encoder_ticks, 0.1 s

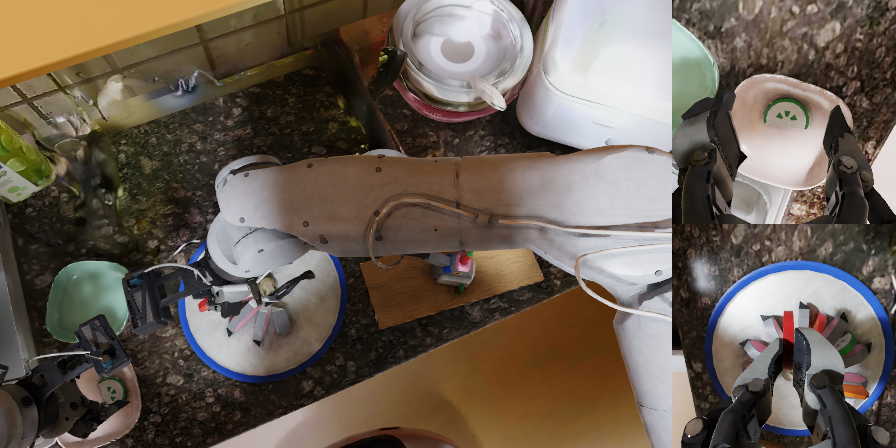R joints 18 -84 -25 -76 9 -24 45, 421 107 118, -3 44 -90, 100 1 -3, 7. L joints -53 -63 97 -111 10 -17 14, 370 285 73, 17 -34 -93, -96 -28 -7, 62. Camera 238 -5 812, 31 -12 -94, -35 -94 0
2256,1098,1764,1188,2148,1771,2557,7,1440,1326,3154,789,2159,1858,2210,62

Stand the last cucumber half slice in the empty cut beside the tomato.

2258,1077,1755,1195,2111,1745,2552,0,1453,1316,3157,797,2165,1853,2200,62
